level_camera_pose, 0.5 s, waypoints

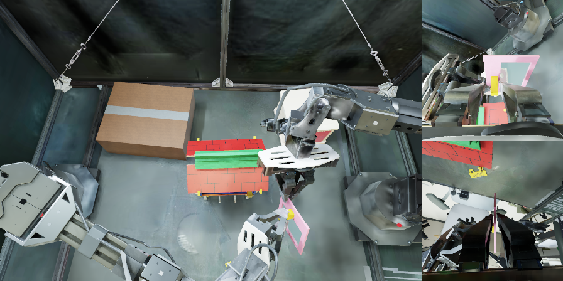R 151 534 120, -8 87 -49, 97 18 17, 3. L 133 522 73, 72 34 60, 2 86 -52, 19. Camera 792, -1 91 42, 100 1 0
R538634280492587451597518517003 L533631268572534560502586448019

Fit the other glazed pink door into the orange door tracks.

R538634280492587451597519518018 L533629269573533560503586449000
